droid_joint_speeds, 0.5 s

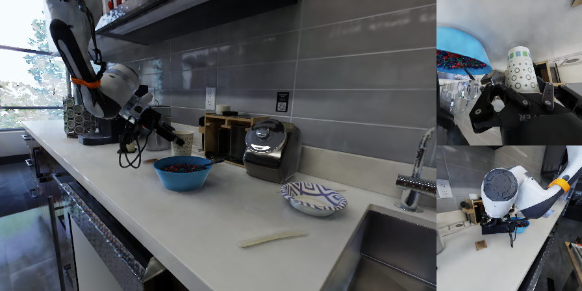R joints 17 15 0 -123 -80 129 129, 633 34 100, 52 -64 -57, 79 62 3, 80. Camera -4 -442 262, 87 45 -21, 46 -89 3

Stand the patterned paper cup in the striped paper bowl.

[0.01, -0.18, 0.01, -0.02, 0.13, -0.06, -0.19, 0.08]
